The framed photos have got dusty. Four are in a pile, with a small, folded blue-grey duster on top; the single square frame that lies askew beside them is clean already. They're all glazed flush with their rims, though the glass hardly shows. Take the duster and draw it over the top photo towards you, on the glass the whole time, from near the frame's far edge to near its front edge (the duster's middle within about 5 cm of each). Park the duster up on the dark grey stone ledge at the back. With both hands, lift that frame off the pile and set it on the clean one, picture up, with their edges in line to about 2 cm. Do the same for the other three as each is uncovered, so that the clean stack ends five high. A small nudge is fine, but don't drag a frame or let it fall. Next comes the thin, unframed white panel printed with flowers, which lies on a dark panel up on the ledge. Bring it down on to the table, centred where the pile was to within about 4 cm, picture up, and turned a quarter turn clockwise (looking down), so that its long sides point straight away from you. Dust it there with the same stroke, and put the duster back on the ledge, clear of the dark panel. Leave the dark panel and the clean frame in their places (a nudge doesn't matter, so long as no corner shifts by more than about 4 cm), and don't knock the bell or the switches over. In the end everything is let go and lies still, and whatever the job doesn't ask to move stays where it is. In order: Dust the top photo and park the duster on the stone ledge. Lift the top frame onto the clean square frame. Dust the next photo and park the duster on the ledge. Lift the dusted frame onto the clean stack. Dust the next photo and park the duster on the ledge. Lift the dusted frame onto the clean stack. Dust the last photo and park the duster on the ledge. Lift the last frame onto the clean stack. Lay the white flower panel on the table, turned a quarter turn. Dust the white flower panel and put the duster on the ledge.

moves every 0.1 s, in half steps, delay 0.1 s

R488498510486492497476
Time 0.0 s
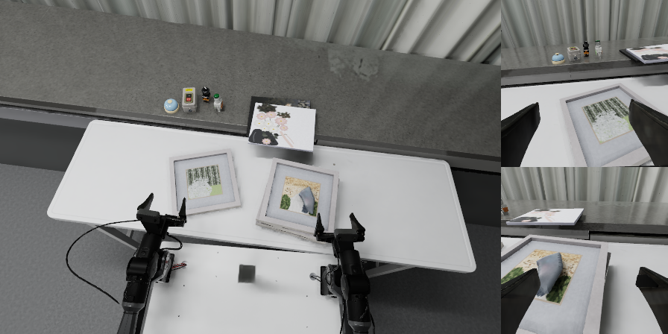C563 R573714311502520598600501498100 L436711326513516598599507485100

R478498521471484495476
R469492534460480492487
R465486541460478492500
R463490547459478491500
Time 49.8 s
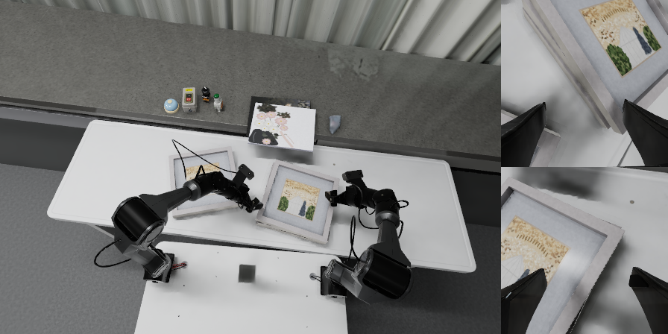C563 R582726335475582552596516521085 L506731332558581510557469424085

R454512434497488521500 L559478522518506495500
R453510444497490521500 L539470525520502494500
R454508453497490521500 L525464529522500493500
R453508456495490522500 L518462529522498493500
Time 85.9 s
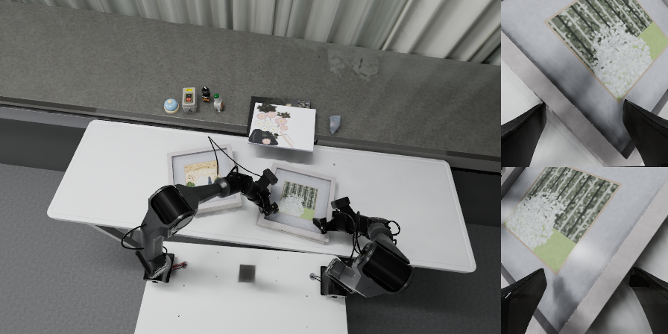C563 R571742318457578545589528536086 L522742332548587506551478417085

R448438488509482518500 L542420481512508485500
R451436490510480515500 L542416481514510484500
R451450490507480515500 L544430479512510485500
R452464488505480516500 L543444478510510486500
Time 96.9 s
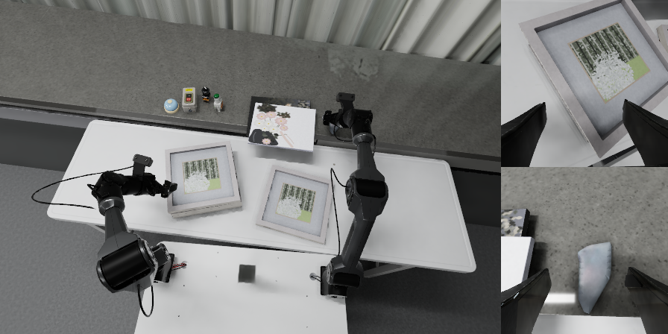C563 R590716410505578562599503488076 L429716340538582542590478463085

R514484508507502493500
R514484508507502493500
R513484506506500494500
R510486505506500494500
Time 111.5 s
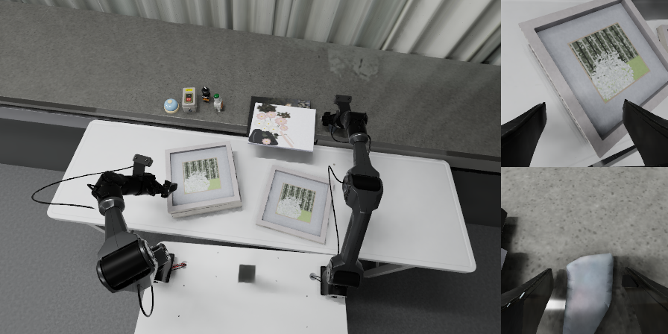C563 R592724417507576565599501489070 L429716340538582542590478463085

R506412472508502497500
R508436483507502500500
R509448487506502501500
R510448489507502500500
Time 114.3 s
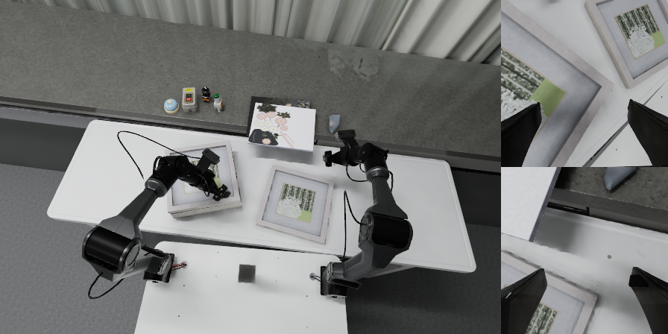C563 R583719367489586550599504513085 L477715336543589514568477431097

R477570411478488509500 L585482508512514504500
R477572411478488509500 L587484507514514503500
R476572409479488511500 L586492509515512502500
R475572407477488512500 L585500508514512500500
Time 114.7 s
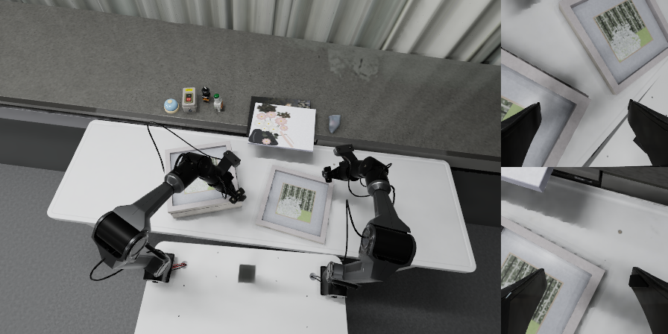C563 R582723353486588545598506520085 L491716334541591508562478425097

R474572406477488512500 L584504509514512500500
R470570403475488513500 L581514508514514500500
R467570403475488513500 L577522510515512498500
R466570401474488514500 L575526510515512498500
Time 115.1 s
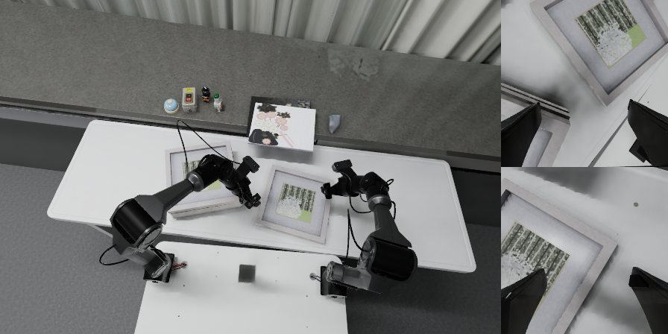C563 R580729341483590541596507526085 L503722331539592503557479420097

R462568399474486514500 L564534512515512498500
R462566403475488516500 L553534514514510496500
R462560410475488516500 L544528517516508495500
R463556422473490517500 L540516518515508493500
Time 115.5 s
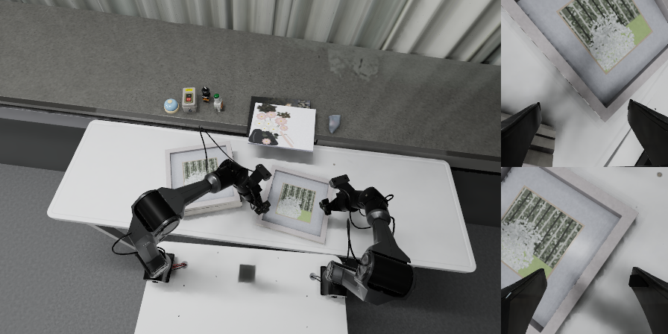C563 R578733328480591537594507532085 L511733330536593500553480418097

R466550434476492518500 L534506516515508493500
R466546443476494518500 L528498515514506491500
R468542449476496518500 L525492517515506490500
R468540454476496518500 L523486518515506490500
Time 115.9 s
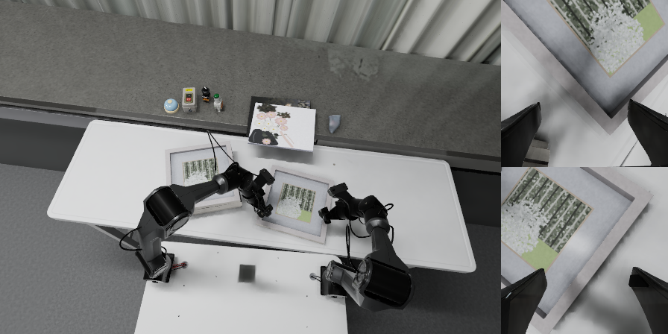C563 R577736323480591536593507535085 L514740329534594498551479417097

R468540456476496518500 L521486518516506492500
R468540456474496519500 L519484514515504493500
R467538459474498519500 L519482514515504493500
R469536463474498519500 L519484514515504493500
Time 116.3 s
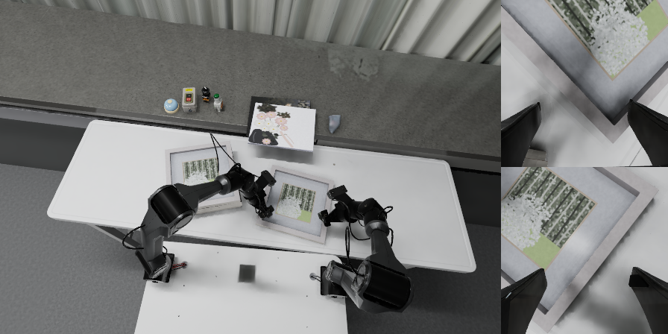C563 R576736321480591536593507536085 L515743329534594498551480416097

R469536463476498518500 L518480517514504491500
R470536464474498519500 L518476517514504491500
R470536464474498519500 L515470516515504490500
R469536465474498519500 L514466519515504490500
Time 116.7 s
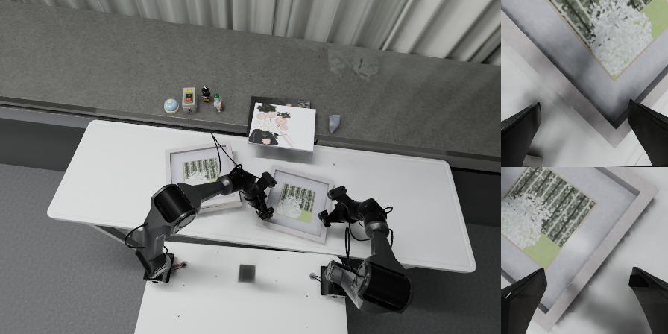C563 R576736321479591535593507536085 L515746329533594497550479416097

R474532469477498517500 L514466519515504490500
R482522478484500512500 L513466518515504490500
R488512489491500508500 L511468514514502491500
R494506494 L509474511511502495500
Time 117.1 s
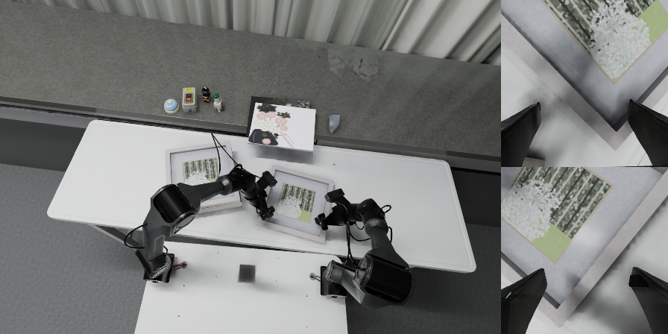C563 R573740317473592527592516535085 L517744330536593499549480415097

R498502497 L503486505506502498500
L500496504
L502496503
L502498503
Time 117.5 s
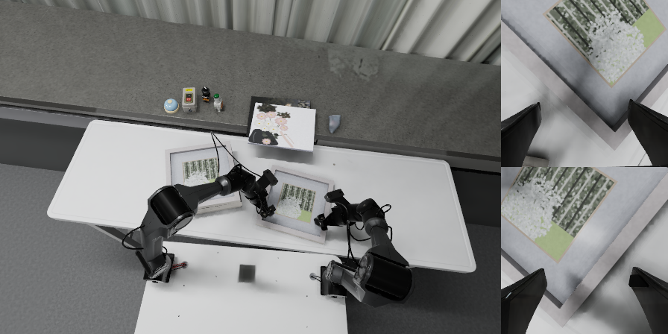C563 R573740317472592526592518535085 L517742331537593502548483414097

hold
hold
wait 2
R499516498 L503516498
R496530498 L507532496
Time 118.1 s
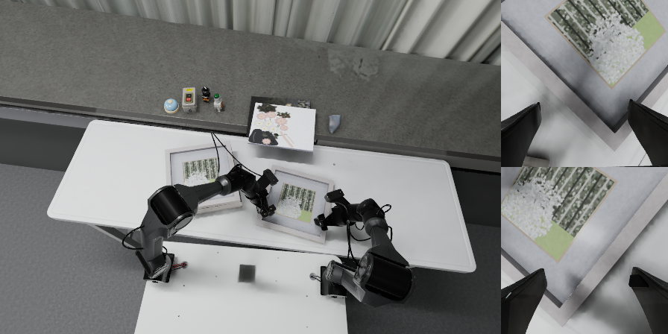C563 R573741316471592526592519535085 L517742331537593502548483414097

R494534502 L510540494
R493528507 L510546489
R491522508 L507544489
R490520506 L507542489
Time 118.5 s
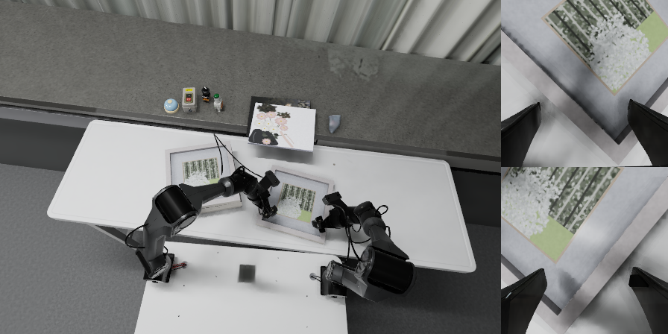C563 R572745316471592525592520534085 L519745332538592504548484414097

R492516505 L505534490
R492512505501498497500 L504526488
R489506502500496500500 L510516486499502498500
R485500498498496504500 L515510483498504497500
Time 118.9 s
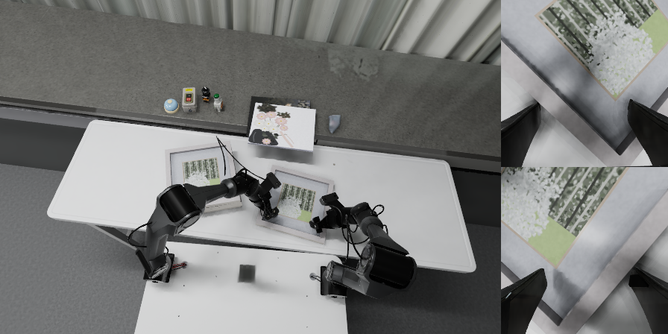C563 R570748316471592525592520534085 L521748331538592504548484414097

R477498493497494507500 L526500481500504493500
R466496491496492512500 L537492477501506490500
R465492494496492512500 L544478479504506488500
R466486495498492511500 L548464482505506485500
